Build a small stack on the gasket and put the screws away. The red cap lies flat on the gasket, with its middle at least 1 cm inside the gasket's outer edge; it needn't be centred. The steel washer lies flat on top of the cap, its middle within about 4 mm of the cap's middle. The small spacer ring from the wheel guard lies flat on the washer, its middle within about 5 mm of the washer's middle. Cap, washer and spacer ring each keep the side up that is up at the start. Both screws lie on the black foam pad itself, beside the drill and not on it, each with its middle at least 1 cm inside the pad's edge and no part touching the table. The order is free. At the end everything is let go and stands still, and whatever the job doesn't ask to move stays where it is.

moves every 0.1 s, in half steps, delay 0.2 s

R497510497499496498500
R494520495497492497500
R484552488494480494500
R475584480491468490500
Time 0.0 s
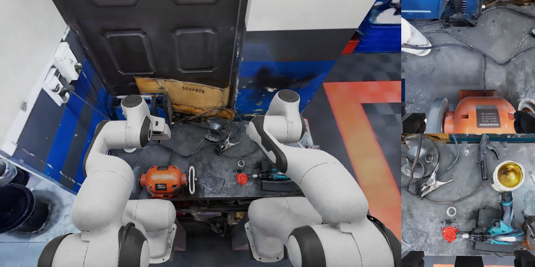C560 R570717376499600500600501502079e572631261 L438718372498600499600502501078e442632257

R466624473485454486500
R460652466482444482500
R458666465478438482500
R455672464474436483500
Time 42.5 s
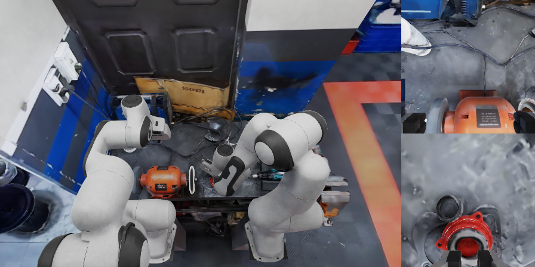C560 R517784350492599487586500450036e562634331 L438718372498600499600502501078e442632257

R490524555466454512500
R484532555461454516500
R479536542464460517500
R476536532467466516500
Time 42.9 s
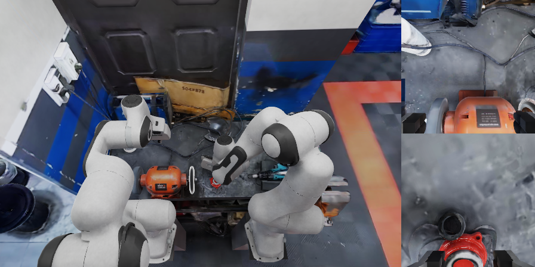C560 R519785357496596474595496470043e568637337 L438718372498600499600502501078e442632257

R477532520477474513500
R481524512484480509500
R488516508491488505500
R494510506494492502500
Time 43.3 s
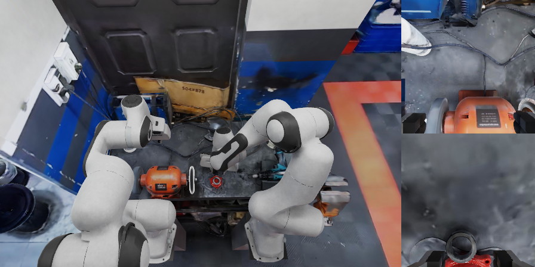C560 R517789361494592461599500484043e573644346 L438718372498600499600502501078e442632257

R498506507496494501500
R500504506
R500504506
R500504506
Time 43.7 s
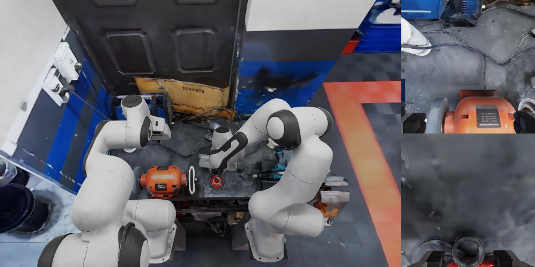C560 R516790361493591459599501485043e575646348 L438718372498600499600502501078e442632257

R498504507
R497502503
R494502502
R495500497
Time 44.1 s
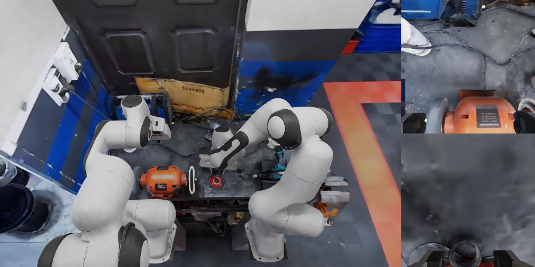C560 R517790362494591458599501488043e576647349 L438718372498600499600502501078e442632257

R497498497
R499498498
R499496498
hold
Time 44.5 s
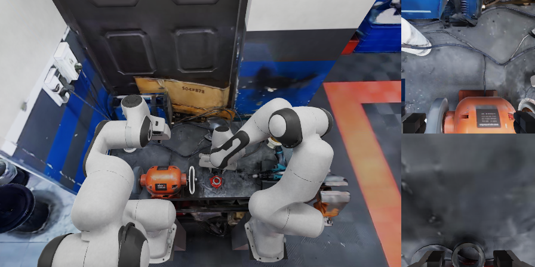C560 R516790362493590458599502488043e577648350 L438718372498600499600502501078e442632257

hold
R504498501
R504498501
R504498501
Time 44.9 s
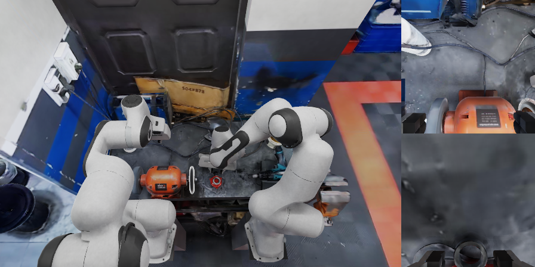C560 R516790362493590458599501487043e577648350 L438718372498600499600502501078e442632257

R504502499
R505506496
R505510494501500498500
R504514493
R503514491
R501514489
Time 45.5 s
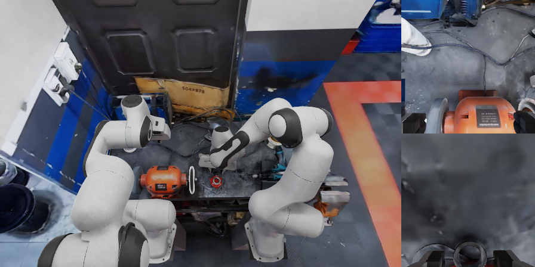C560 R516790362494591458599501487043e576648350 L438718372498600499600502501078e442632257

R498514488
R498514488
R499514490502498499495
R499512490502500499495
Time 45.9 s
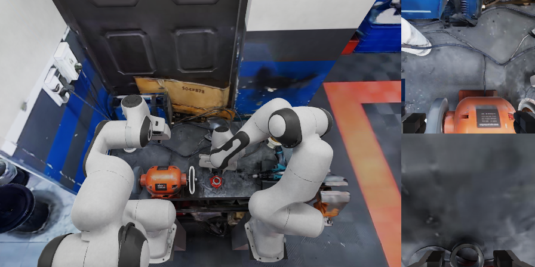C560 R517791361495591458599500487043e576648350 L438718372498600499600502501078e442632257

R497512490
R497510490500500500507
R496510493
R496508495
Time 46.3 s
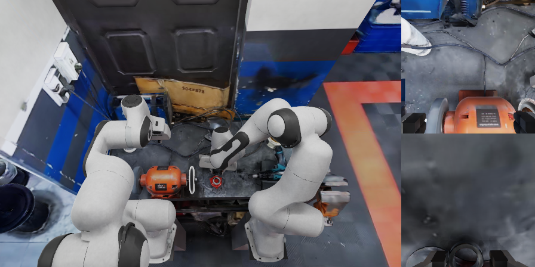C560 R517791361496591458599499487036e575648351 L438718372498600499600502501078e442632257

R498504499
R499502498501500502494
R500500500501500502494
R500500500500500500487
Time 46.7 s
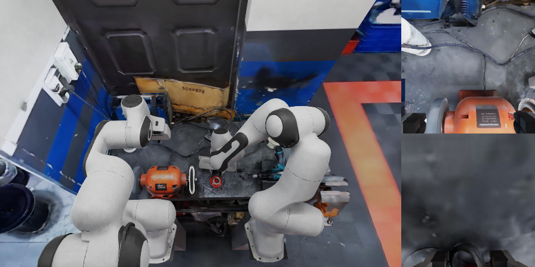C560 R517792360495591458599499488034e575648351 L438718372498600499600502501078e442632257

R500500500500500500487
R500500500500500500494
R500500500500500500494
R501496502500500500494
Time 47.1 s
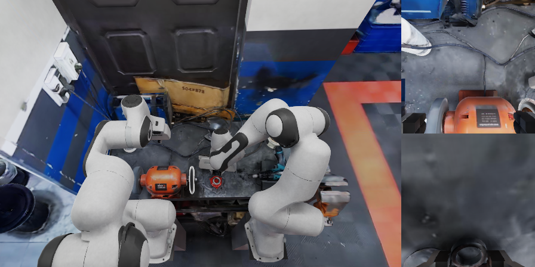C560 R517792360495591458599499488031e575648351 L438718372498600499600502501078e442632257

R501492502500500500504
R501486502
R501482504
R501478504
R501476504
R503476503
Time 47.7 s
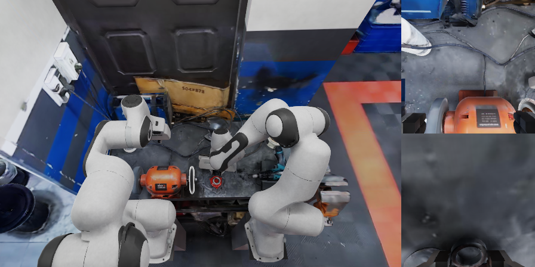C560 R516792360495591458599500488031e575648351 L438718372498600499600502501078e442632257

R505478503
R507480502
R507480502
R507482502
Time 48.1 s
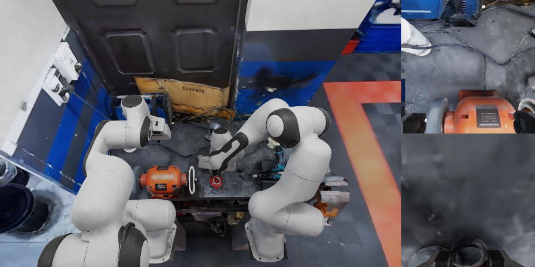C560 R516792360495591459599500488031e575648351 L438718372498600499600502501078e442632257

R507482502
R509486501
R506490500
R504494499
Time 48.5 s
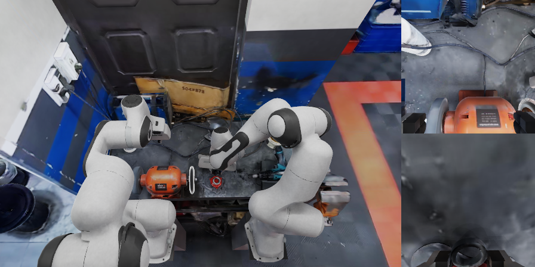C560 R516790361495591458599500487031e576647350 L438718372498600499600502501078e442632257

hold
hold
hold
hold
